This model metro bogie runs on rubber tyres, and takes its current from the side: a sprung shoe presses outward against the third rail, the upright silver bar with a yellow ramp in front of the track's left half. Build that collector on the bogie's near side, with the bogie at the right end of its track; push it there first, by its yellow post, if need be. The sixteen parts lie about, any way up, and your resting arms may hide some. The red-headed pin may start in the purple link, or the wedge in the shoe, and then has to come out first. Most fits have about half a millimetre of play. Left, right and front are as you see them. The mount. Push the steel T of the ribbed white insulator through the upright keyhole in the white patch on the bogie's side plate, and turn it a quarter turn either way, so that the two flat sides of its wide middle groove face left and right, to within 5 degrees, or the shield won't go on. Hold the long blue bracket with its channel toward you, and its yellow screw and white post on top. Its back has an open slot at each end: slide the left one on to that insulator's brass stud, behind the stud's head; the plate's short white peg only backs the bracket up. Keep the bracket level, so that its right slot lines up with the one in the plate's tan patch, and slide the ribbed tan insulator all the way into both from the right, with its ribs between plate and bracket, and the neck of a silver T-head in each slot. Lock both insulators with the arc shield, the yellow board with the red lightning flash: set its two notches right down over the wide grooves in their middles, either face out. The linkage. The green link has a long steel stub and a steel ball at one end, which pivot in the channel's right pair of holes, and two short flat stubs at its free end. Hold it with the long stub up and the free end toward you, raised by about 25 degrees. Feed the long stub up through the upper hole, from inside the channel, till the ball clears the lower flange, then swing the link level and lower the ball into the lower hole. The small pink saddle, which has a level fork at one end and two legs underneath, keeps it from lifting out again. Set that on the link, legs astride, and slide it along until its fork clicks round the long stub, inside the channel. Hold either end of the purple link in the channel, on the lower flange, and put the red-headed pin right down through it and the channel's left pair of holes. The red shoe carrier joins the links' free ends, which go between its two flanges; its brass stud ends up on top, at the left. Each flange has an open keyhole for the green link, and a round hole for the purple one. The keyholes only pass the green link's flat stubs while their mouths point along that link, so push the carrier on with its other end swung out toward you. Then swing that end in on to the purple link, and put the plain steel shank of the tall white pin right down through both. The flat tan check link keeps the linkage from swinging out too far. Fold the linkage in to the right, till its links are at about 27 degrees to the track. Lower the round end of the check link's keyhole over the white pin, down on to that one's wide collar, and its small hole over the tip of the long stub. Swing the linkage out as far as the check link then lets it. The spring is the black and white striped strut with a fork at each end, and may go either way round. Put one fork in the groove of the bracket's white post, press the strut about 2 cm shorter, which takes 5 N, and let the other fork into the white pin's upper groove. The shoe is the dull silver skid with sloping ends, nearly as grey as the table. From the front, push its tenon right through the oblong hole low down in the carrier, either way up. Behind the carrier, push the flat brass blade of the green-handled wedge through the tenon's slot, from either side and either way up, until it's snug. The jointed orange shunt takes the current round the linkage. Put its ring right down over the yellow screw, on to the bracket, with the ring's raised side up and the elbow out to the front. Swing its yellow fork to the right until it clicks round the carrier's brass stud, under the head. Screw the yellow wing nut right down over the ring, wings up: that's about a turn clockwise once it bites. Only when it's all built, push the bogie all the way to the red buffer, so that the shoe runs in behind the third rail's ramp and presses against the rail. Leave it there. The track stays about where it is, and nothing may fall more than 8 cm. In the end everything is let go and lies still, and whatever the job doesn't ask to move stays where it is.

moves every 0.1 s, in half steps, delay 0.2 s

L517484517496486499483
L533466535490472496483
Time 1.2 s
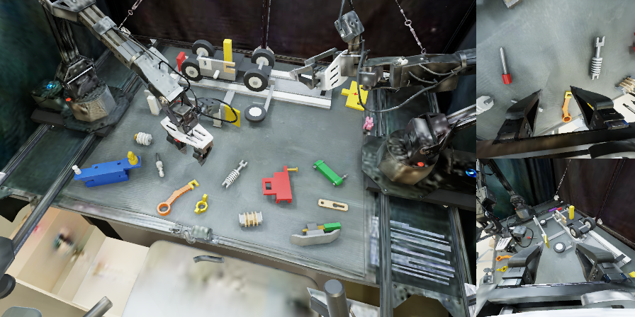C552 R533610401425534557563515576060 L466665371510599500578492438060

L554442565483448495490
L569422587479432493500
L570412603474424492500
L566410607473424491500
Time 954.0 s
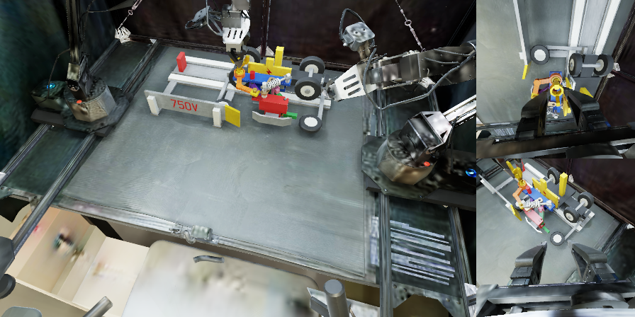C552 R555622396464571561586499552044 L497630431501600503514497599027

L494504506
L493504504
L494502503
L494502503
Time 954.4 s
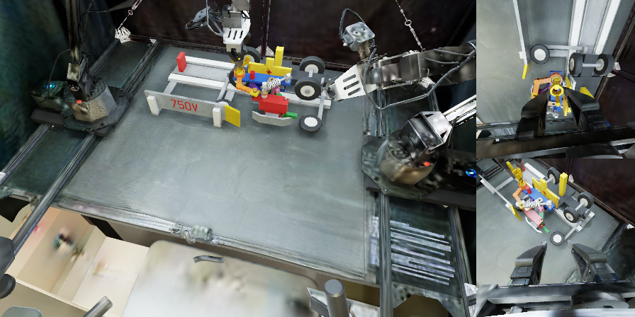C552 R555622396464571561586499552044 L497630431501600503514497599027

L496500502
L494500503
L496500504
L496502502
L496498502
L496498502
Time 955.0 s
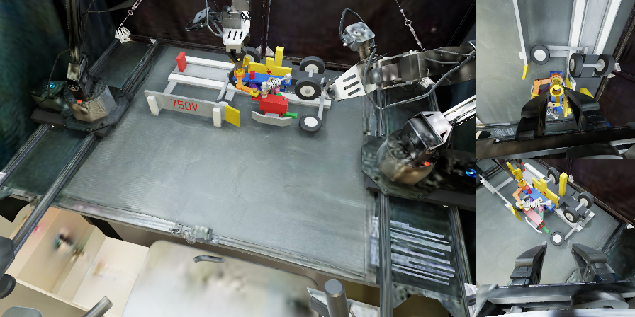C552 R555622396464571561586499552044 L497631431501600503514497599027

L496498502
L496498504
L496498504
L497498503
L497498503
L497498503
L496498507499498501490
L496496510
L496496510
L499496507
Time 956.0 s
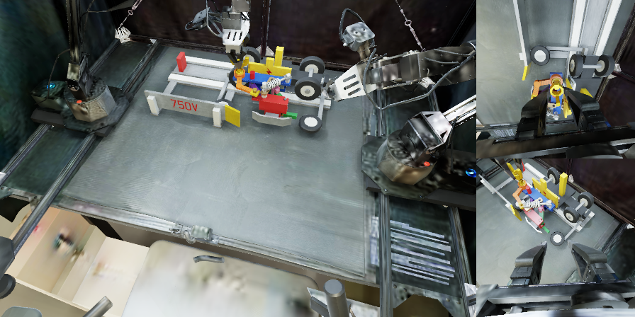C552 R555622396464571561586499552044 L497631432500600503514497599027

L500496500
L500496494
L500496494
L501494496
L501496499
L500496497
L501496496
L501496496
L501496496
L501496499
L501494496
L500496497
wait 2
L501496496
L501496499
hold
L501496499
L503494497501502496490
L503492497501504496490
L503496494501504496490
L501502496
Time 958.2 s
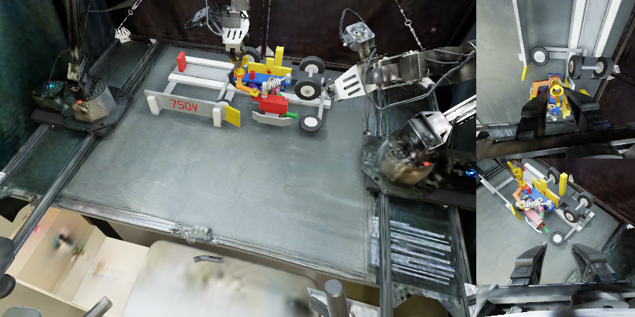C552 R555622396464571561586499552044 L497631432501600502513497599027

L498508496
L497508494
L496508496
L494508497
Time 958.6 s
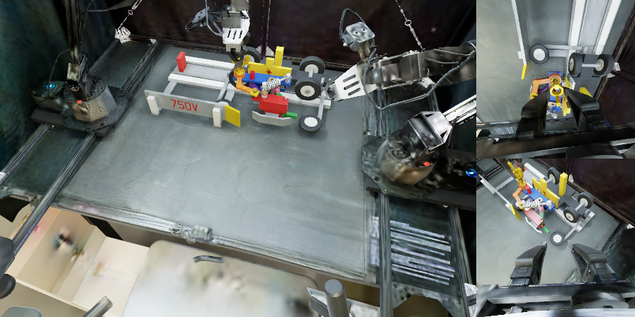C552 R555622396464571561586499552044 L497631432502600503514497599027

L494506500
L497502500
L497506500
L496510499
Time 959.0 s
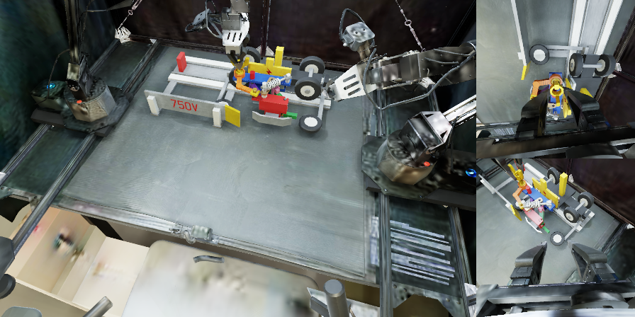C552 R555622396464571561586499552044 L497632431502600503514497599027

L497510500
L496506502
L496504499
L497506500
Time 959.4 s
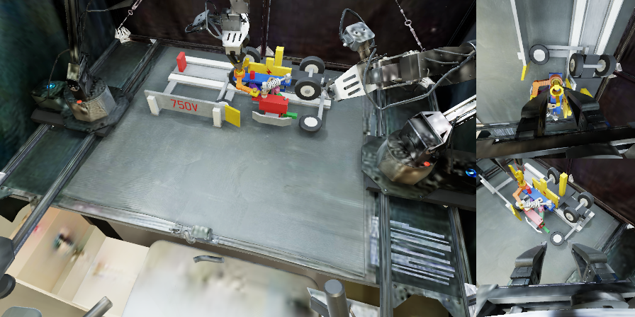C552 R555622396464571561586499552044 L497632432502600503514497599027

L496506499
L497506500
L497506500
L496506499
L497506500
L497506500
L497506500
L497504500
L497506500
L496506499
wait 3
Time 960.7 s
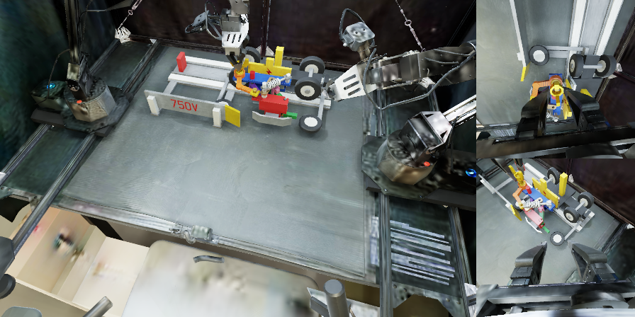C552 R555622396464571561586499552044 L497633432502600503514497599027

hold
L499510501500514506490
L499522504499528510490
L500522506499558510490
L502520504500582508490
L500512506500592506490
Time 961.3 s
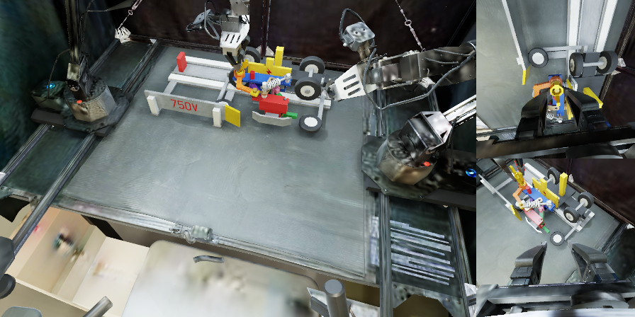C552 R555622396464571561586499552044 L497635432500600503534497594027

L499510504500594506490
L500510506500596506490
L502510504500596506490
L502510504500596506490
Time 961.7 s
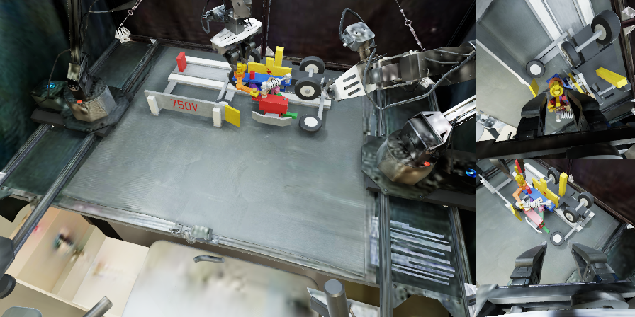C552 R555622396464571561586499552044 L496635432500600504583498556027

L500510503499596504490
L500510503500596506490
L502508504500596503490
L502508504500596503490
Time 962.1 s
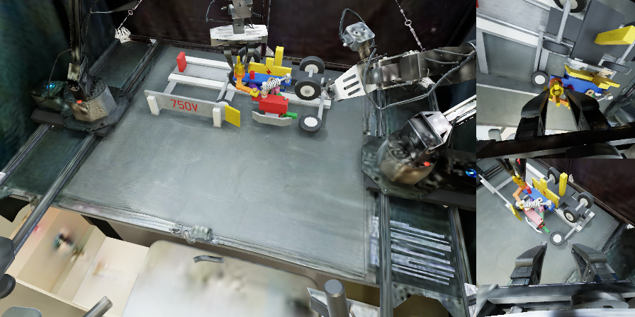C552 R555622396464571561586499552044 L496635432501600505600500494027

L502508504500596503490
L502510504502594504490
L502510504502596504490
L502510504502596504490
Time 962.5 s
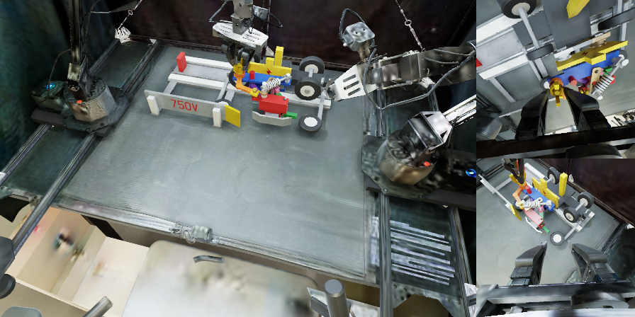C552 R555622396464571561586499552044 L496636432502600504576501435027

L502510504500596503490
L502510504500596503490
L502510504500596503490
L500508503502596504490
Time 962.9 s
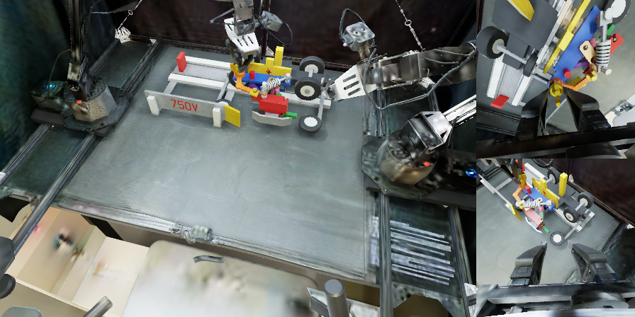C552 R555622396464571561586499552044 L496636432503600503521503402027

L500510503502596504490
L500508503500596503490
L499508504499596504490
L499510504499594504490
